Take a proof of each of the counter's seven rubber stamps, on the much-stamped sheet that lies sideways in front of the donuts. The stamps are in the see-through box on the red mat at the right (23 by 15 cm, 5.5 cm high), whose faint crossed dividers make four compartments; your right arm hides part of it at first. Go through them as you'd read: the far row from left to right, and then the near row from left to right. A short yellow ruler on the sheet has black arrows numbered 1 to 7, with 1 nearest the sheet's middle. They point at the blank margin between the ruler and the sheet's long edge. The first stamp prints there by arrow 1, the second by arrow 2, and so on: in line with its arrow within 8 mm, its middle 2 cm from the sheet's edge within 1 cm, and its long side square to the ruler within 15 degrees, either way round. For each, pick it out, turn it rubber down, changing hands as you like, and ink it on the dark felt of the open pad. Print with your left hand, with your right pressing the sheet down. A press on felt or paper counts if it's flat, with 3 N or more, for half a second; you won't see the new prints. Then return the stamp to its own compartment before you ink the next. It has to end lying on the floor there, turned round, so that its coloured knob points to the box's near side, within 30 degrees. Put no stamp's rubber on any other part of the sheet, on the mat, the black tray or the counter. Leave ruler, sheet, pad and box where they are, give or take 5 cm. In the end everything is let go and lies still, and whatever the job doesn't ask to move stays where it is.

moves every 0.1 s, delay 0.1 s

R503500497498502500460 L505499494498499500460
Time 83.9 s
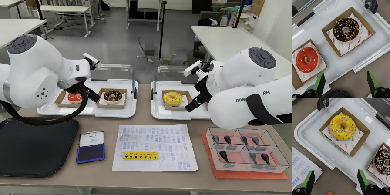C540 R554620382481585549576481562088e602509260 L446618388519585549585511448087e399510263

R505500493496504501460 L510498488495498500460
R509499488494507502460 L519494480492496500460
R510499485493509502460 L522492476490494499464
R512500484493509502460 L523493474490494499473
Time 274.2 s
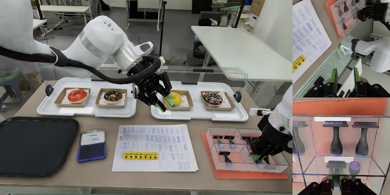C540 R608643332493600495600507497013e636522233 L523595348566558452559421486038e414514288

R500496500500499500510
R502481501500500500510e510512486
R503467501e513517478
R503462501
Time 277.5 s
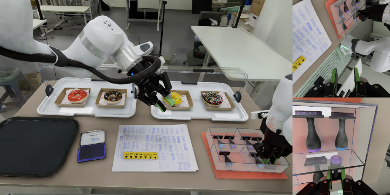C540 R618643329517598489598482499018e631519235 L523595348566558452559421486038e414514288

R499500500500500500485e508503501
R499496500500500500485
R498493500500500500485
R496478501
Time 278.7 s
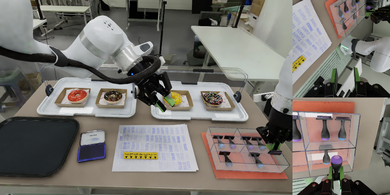C540 R611623332516598491599484502015e637525228 L523595348566558452559421486038e414514288

R470477502503493503490
R470479502503493504490
R481487501502495502490
R481486500502495502490
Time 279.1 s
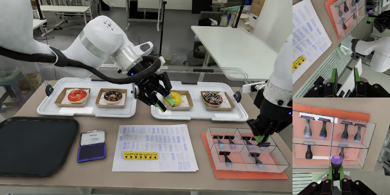C540 R599615333512599498599488512015e642527228 L523595348566558452559421486038e414514288

R476483502502494503490
R467478503503492504490
R481486501501495502490
R480490501502494502490
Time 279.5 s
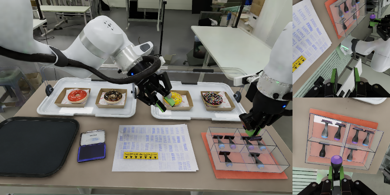C540 R589609334508600502598491520015e644528230 L523595348566558452559421486038e414514288

R474489503504491504490
R474489502504493504490
R478495500503492504490
R476499502504489505490
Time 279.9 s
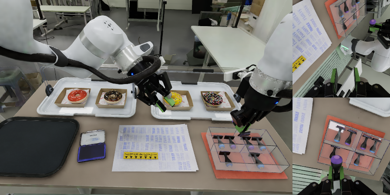C540 R580605336503600508595494530015e646528233 L523595348566558452559421486038e414514288

R468500502505488506490
R469500502505488505490
R470499503505488506490
R470499504505488506490
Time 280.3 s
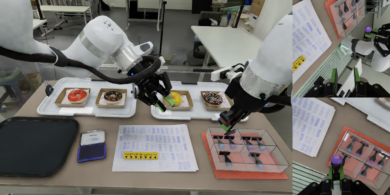C540 R567605337494599515589498546015e649528236 L523595348566558452559421486038e414514288

R470500504505488505490e501497510
R470500504506488505490e499495511
R470500503505488505490
R470500502505488506490
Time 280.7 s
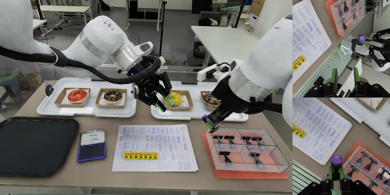C540 R555605339483596521579500562015e649527241 L523595348566558452559421486038e414514288

R469500503505488506490
R471500504505489505490
R482501502502494503490
R486499502502495503490
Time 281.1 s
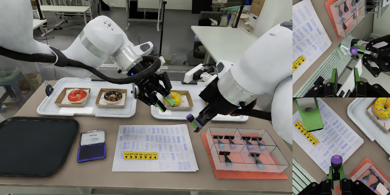C540 R543605340473593524568501573015e649525247 L523595348566558452559421486038e414514288

R485498502503493503490
R483499501503493503490
R487501502502495502490
R493499502501497501490
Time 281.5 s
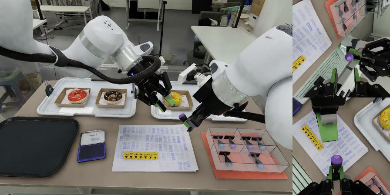C540 R537605341467591525561500579015e649524251 L523595348566558452559421486038e414514288

R494499501501498501490
R493498501501497501490
R492499501501497502490
R492500501501497501490
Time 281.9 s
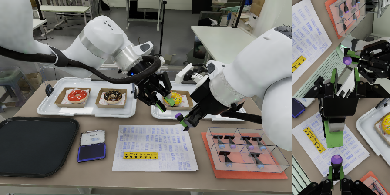C540 R535605341465590526559500581015e648523252 L523595348566558452559421486038e414514288

R492499501501497501490
R494500501
R497499501
R498499501
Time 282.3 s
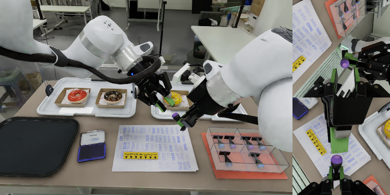C540 R533605341463589525556500583015e647522254 L523595348566558452559421486038e414514289

R498498500
R499499500
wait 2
L504504498500502499500
L508508496501504498500
L514513492500503498500
L517515489500502498500
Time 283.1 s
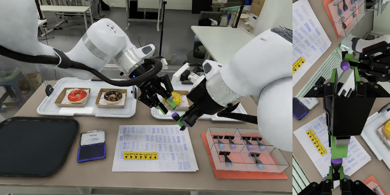C540 R532605341463589525556500583015e647522255 L525598347565557450558420483038e415515290

L514511490
L508507495
L502501500
L501500499
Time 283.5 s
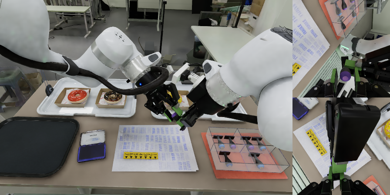C540 R532605342463589525556500583015e647522255 L530602344565557449556419482038e417516292

hold
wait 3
L500501500500500500462
L500501500500500500462
L500500500500500500466
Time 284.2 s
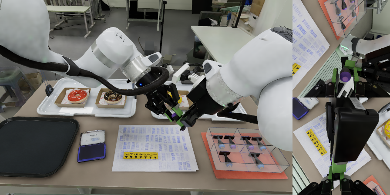C540 R532605341463589525556500583015e647522255 L530602343565556449556419482029e417516292

L500500500500500500475
R500498500500499501514e505503503 L500499500500500500477
R500497499500499501509e506504502 L500499500500500500477
R504488497500500500509 L500500500500500500477
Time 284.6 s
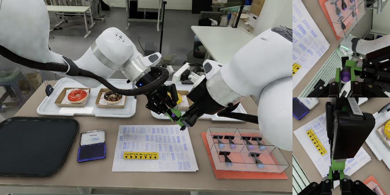C540 R532604341462589525556500583018e648523255 L530602344565556449556419482023e417516292

R509482495
R509484497498504500500 L493503500501499502490
R507494499496507501500 L486505499502498505490
R502508503494510501500 L474509498504496509490
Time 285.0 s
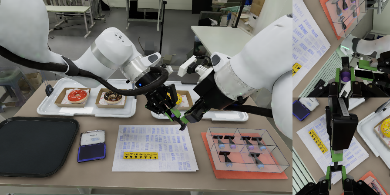C540 R535599340462589525559502581023e652526253 L529603344565558450558420482023e416515291

R500513506493512501500 L467510497505495511490
R499514507494511501500 L469511497505495510490
R498512508494510501500 L470511497505495510490
R499513507494511502500 L468512498505495511490
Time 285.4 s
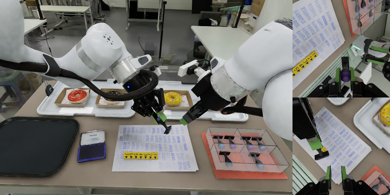C540 R536604342465591522571511570023e648523253 L517606343559570459569430482023e412512282

R499513508494511502500 L466512498505495512490
R498514507494511502500 L466511498505495512490
R499514506493511501500 L466513498506495512490
R499514508494511501500 L466512498506496511490
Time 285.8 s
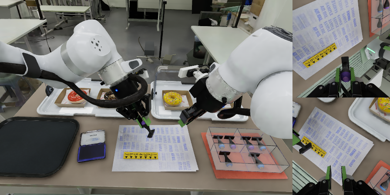C540 R536609344465592519581519556023e643519256 L503611343549581468581444483023e408510273

R498513508494511501500 L466512498505495511490
R499514507494512502500 L466512498505495512490
R499514507493511502500 L467512498506495512490
R499514508494511502500 L467511498506495512490
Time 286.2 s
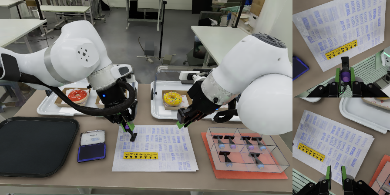C540 R536615347466593516588525540023e637516259 L489616342537590478590459485023e404510264

R498514508493511502500 L466512498506495512490
R498513507494511501500 L466512499505495512490
R498513507494511501500 L466512499505495511490
R498514507494512501500 L466511499506495512490
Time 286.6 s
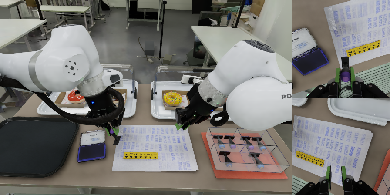C540 R536620349467594512593530522023e632514263 L475621341523596487596475489023e402510256

R498515507493511502500 L466512498506495512490
R498515508493512502500 L467511498506495512490
R498515509493513502500 L467511499505495511490
R498513507494510501500 L474509500504496509490
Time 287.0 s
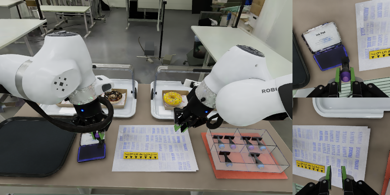C540 R535626352466594508594534502023e626512268 L461626341508600496600492495023e402512249

R498515508493511502500 L484511500503498506490
R499516509492514502500 L491513501502499504490
R499513508495510501500 L494511501
R497510506496507501500 L498508502
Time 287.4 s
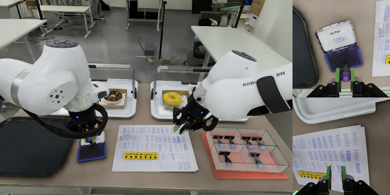C540 R536632354465594504592535482023e620511273 L455630340500600499600500498023e403512246

R498509505496508502500 L500506502
R501511506496508501500 L499508501
R499509505497506500500 L499507501
R498506504497505500500 L499504501
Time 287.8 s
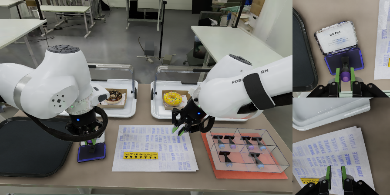C540 R535636356464593503589535470023e615511276 L455633340500600499600500498023e403512248

R500506505497505501500 L499504501
R500506504497505501500 L498506500
R500508504497505501500 L498506499
R499505503499503500500 L499504500
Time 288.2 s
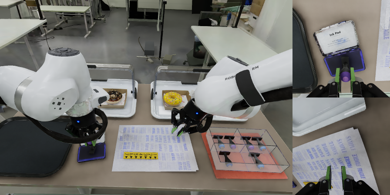C540 R535638357463593501586535462023e612511277 L455634340500600499600500498023e404512249

R499503502 L499503500
L499503500
L499503499
L499503499
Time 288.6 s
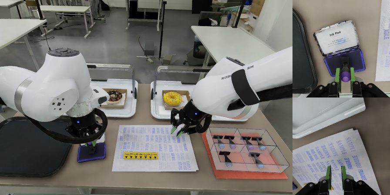C540 R535639357462593501585535461023e611511278 L455634340500600500600500498023e404512249

L499503499
L499503499
L499503499
L499503499
L499503499
L499503499
L499503499
L499503499
L499503499
L499503499
L499503499
L499503499
L499503499
L499503499
L499503499
L499497499
R501500500 L499492499
L505484497
L511479496
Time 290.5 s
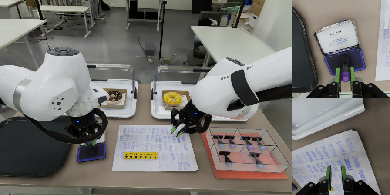C540 R535639358463593501585535461023e610511278 L455633340500600500600500498023e403512248

L523486490
L530495487
L531501487
R500501500 L531500489
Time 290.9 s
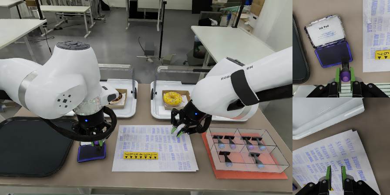C540 R535639358463593501585535461023e610511278 L464628336500600500600500498023e403512246

R500503501 L532499489
R500504501 L535499487
R499503501 L522499492
R498505501 L520501494
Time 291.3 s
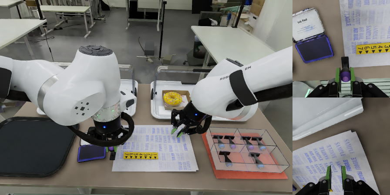C540 R535640358463593501585535461023e609511278 L477628330500600500600500498023e405512249

R499507502 L521502493
R499509503 L527502491
R498504502 L514501496
R500504500 L505506500
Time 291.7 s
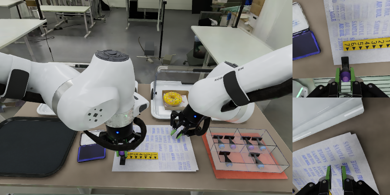C540 R535643358463593501585535461023e606511279 L486629327500600499600500498023e407511253

R502505498 L503511500
R502506498 L505513500
R500504499 L503506502
R500503498 L501504502
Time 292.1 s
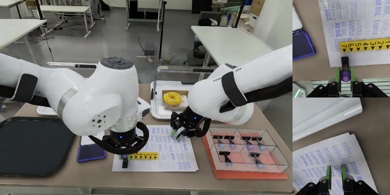C540 R535644357462593501585535461023e606511280 L487633326500600499600500498023e409511256

R501503498 L500505501
R501503498 L500508500
R501504497 L500506501
R501503497 L499505501
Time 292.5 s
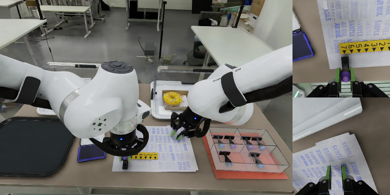C540 R535644357462593502585535461023e605511280 L487635326500600499600500498023e410511258

R501503497 L499505500
R501503497 L498505500
R501503497 L498504500
R501503497 L499504500
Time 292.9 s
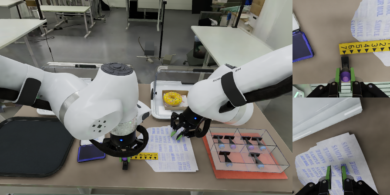C540 R535644357462593502585535461023e606511280 L487636326500600500600500498023e410511258

R501503497 L499504500
R501503497 L499504500
R501503497 L498504500
R501503497 L498504500
R501503497 L498504500
R501503497 L499504500
R501503497 L499504500
R501503497 L498504500
R501503497 L498504500
R501503497 L499504500
R501503497 L498504500
R501503497 L499504500
R501503497 L499504500
R501503497 L498504500
R501503497 L498504500
R501503497 L498504500
R501503497 L498504500
R501498497 L499499500
R501493497 L499494500
R501478498497503501500 L502486502500500498490
R500466499496505502500 L506480505501500496490
R501464499493509502500 L515479511501502491490
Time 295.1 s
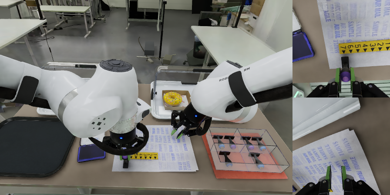C540 R535639357462592501583535458023e611511278 L488633327502600500600498498023e409511257

R501471498491513503500 L521482515502503487490
R499477498490514503500 L525482519502503484490
R499477498489515504500 L525482518502502484490
R499477497489515505500 L527481518502503483490
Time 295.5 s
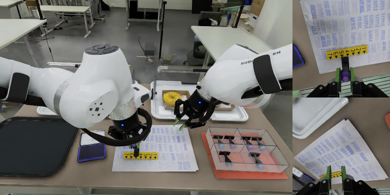C540 R535627357457590497572532438023e620511273 L497625334521598503598480495023e407511256

R500477498489515505500 L527481519503503483490
R499477498489515504500 L526481519502503484490
R499477498489515504500 L527481518502503484490
R499477498489515504500 L527480519502503483490
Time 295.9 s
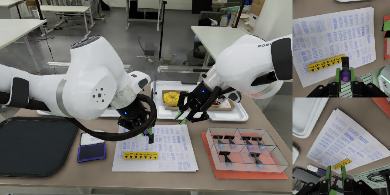C540 R535618356450586493553525419023e625512269 L508617341543590505590457490023e406510260

R500477497489515505500 L527481519503503483490
R499476498489515505500 L527480518503503483490
R499477498489515504500 L528479519503503483490
R499478498490515504500 L525481518503503485490
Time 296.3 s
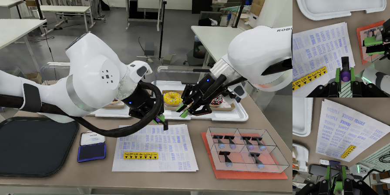C540 R535608356442581492531513406023e630513265 L519609349564577506577438485023e407510267

R499477498490515504500 L523483517502502486490
R500484497492511503500e502501488 L514489510501501491490
R500490498495506502500e499500492 L507494505501501496490
R499494499497504501500 L503497501501501499490
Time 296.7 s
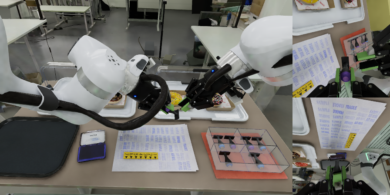C540 R535601355437577494512502401023e632514260 L526604354575566507566427482023e410511272

R499496500 L503496501
R500498499 L501498501
hold
hold
